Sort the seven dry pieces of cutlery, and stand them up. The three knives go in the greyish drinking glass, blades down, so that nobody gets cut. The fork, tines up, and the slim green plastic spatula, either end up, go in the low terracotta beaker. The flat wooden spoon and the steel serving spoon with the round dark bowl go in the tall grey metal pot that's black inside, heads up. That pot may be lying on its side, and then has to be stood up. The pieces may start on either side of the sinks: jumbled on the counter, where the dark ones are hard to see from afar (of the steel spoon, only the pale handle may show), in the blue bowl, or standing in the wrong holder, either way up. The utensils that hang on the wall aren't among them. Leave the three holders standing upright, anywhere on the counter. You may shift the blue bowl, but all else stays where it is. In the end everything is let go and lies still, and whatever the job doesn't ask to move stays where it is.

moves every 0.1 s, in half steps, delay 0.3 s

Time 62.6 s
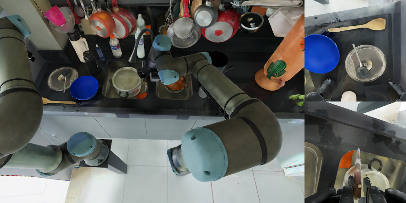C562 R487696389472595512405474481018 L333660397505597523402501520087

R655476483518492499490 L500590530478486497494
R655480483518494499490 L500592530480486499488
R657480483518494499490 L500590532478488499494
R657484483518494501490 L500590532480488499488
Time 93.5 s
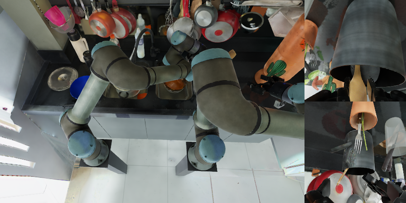C562 R628681378463550578410500457087 L590695429582557506485511598036

L406456475500500500522
L437470483500500500520
L453478487500500500511
L480492493500500500506
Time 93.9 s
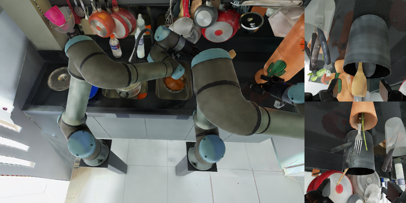C562 R628681378463550578410500457087 L569684423582557506485511598071

L492498496
hold
hold
hold
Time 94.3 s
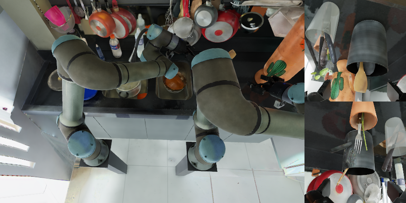C562 R628681378463550578410500457087 L561680421582556506485511598087

hold
hold
hold
hold
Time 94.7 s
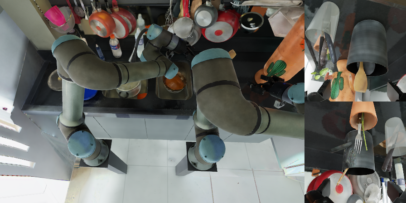C562 R628681378463550578410500457087 L561680421582556506485511598087

hold
hold
hold
hold
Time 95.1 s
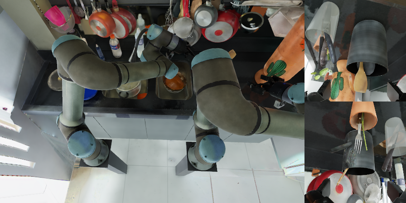C562 R628681378463550578410500457087 L561680421582556506485511598087

hold
hold
hold
hold
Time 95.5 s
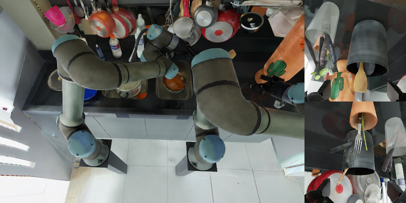C562 R628681378463550578410500457087 L561680421582556506485511598087

done
